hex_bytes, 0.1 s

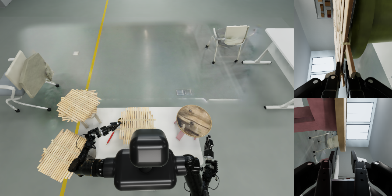R 524 1180 347, 23 5 97, 1 -100 5, 31. L -213 1172 462, 84 14 53, -11 99 -7, 11. Camera 1431, 1 85 52, 100 -2 0

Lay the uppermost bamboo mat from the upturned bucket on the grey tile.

800800800800800800A2A8058018057FC8067FEB00
